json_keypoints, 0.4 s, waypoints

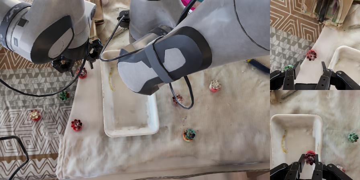R 405 -78 75, 2 0 -100, 4 -100 0, 28. L 438 98 63, 0 0 -100, 35 -94 0, 54. Camera 17 -6 849, 40 -5 -92, -8 -100 2
{"right": {"points": [402.6, -78.7, 194.9, 404.2, -54.4, 75.0, 405.9, -102.3, 74.9]}, "left": {"points": [437.9, 97.6, 183.5, 451.0, 62.9, 63.5, 424.8, 132.2, 63.4]}}

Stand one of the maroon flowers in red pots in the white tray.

{"right": {"points": [407.6, -64.7, 196.8, 407.4, -46.1, 76.8, 408.6, -83.5, 76.8]}, "left": {"points": [436.9, 97.0, 183.8, 450.8, 62.8, 63.7, 424.8, 132.5, 63.9]}}
